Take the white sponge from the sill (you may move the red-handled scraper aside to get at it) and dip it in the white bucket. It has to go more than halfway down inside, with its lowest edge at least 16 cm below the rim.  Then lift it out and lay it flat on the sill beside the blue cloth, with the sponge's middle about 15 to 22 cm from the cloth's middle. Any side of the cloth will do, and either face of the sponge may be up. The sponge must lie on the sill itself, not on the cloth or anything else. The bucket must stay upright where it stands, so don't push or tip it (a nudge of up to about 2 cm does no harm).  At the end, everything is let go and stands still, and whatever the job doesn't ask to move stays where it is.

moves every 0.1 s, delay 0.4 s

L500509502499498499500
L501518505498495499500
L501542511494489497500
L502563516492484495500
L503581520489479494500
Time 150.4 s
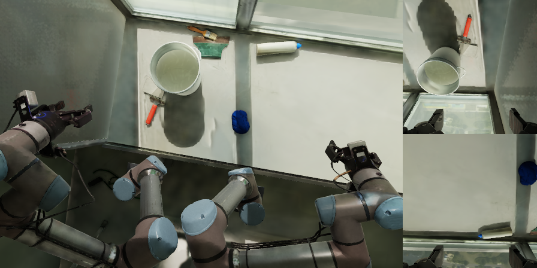C596 R609713231508587548401500517088 L388677266508587548401501516088

L504595524487476493500
L504602525486475492500
L505606526486474492500
L505608526486473492500
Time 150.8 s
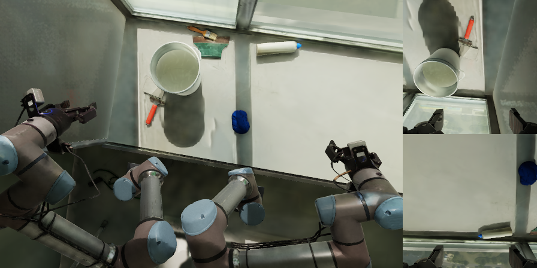C596 R609713231508587548401500517088 L389685268507589545400504508088

L505608526486473492500
L505609526485473492500
L505609526485473492500
L505609525485473492500
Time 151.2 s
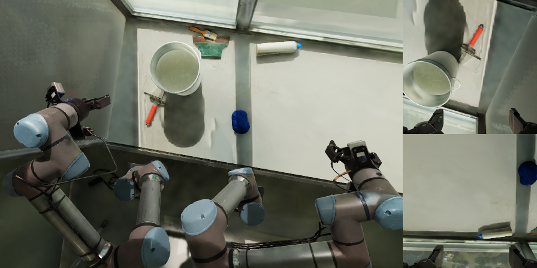C596 R609713231508587548401500517088 L389709274505593536401510487088

L505609525485472492500
L506609525485472492500
L506608525485472492500
L506608526485473492500
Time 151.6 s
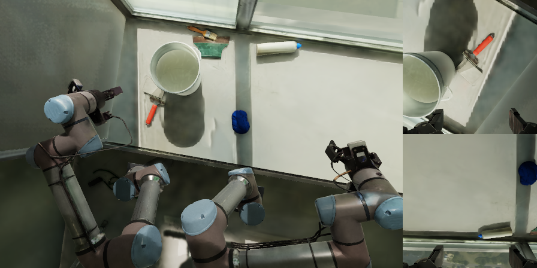C596 R609713231508587548401500517088 L390735281504597525408513464088

L505608526486473492500
L505609526486473492500
L506609526486473492500
L506609525485473492500
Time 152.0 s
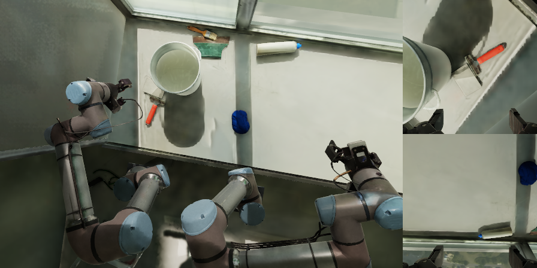C596 R609713231508587548401500517088 L391761287506599514420513442088

L506609525485473492500
L506602524486474492500
L505595523487476493500
L504575519490481495500
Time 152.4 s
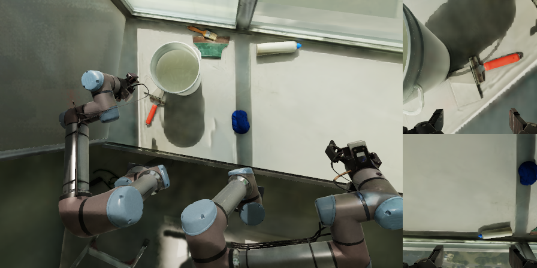C596 R609713231508587548401500517088 L392786293511599504435510424088

L503558514492485496500
L502538510495490497500
L501523506497494498500
L501512504499497499500
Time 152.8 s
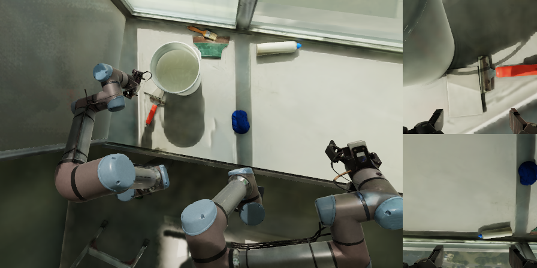C596 R609713231508587548401500517088 L394811299517598495454504411088

L500506502
L500502501
hold
hold
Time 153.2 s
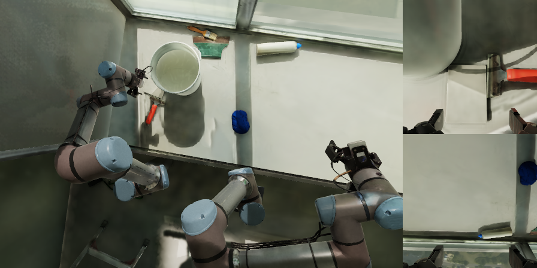C596 R609713231508587548401500517088 L395822302520598492463500407088

hold
hold
L499512501501500499500
L499524503503501498500
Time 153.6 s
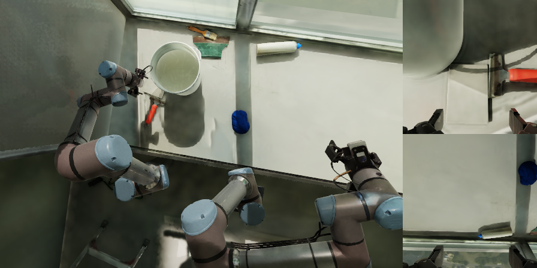C596 R609713231508587548401500517088 L395823302521598492463500407088

L498543506505501496500
L497559509507502495500
L497557508507502495500
L497551507507502496500
L498541504505501497500
L499533503503501498500
L500525501
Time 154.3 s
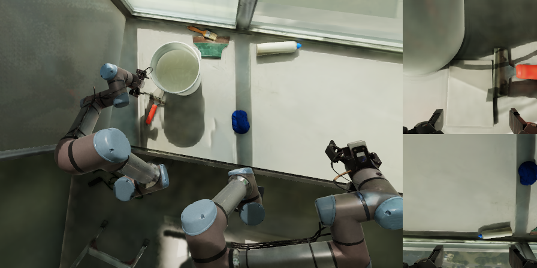C596 R609713231508587548401500517088 L394832303523597496463505407088

L500520501
L502513504
L503509508
L503506508497500501500
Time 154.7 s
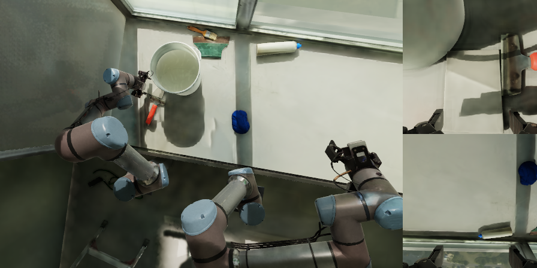C596 R609713231508587548401500517088 L394843305526597500462510408088

L503505507495500503500
L502505505492500504500
L501506503490500504500
L500504502492500504500
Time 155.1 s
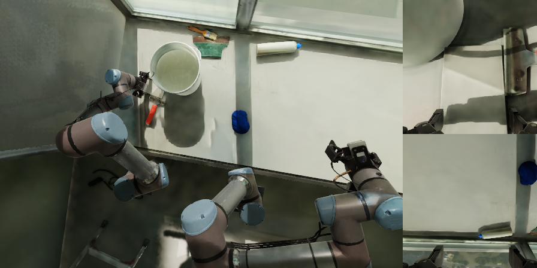C596 R609713231508587548401500517088 L394847305527596500462510408088

L500502501494500502500
L500500501497500502460
L500499500498500501460
L500499500499500501460
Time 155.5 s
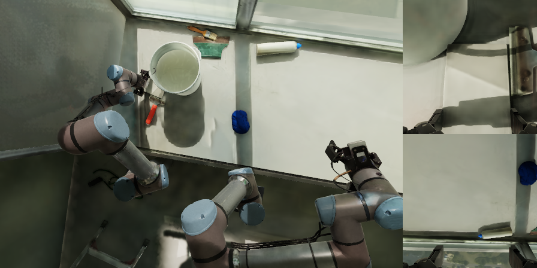C596 R609713231508587548401500517088 L394848307524597495462504408088

hold
L500499501500501500460
L500499501500501500460
L500499501500501500460
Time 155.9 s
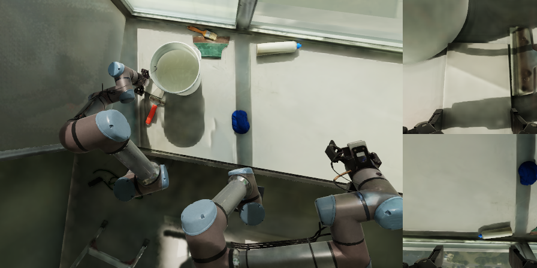C596 R609713231508587548401500517088 L394848307523597491462500407085

hold
hold
hold
L499491498
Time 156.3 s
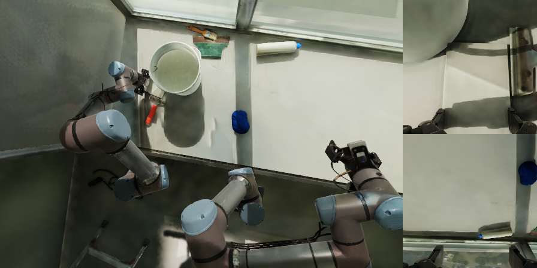C596 R609713231508587548401500517088 L394848307522597490462500408082

L498482497
L490461487502499504490
L482444477504499508490
L473430467506499513490
L466421460507500517490
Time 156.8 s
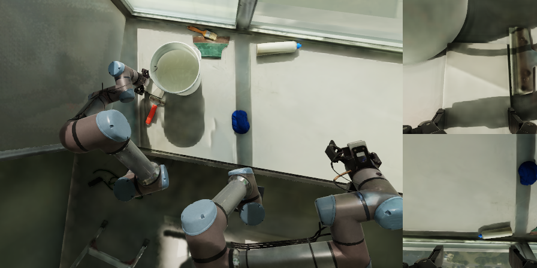C596 R609713231508587548401500517088 L394848307522597490461500408082

L466414460507500518490
L468409462507500517490
L476404470505500514490
L483400478504499511490
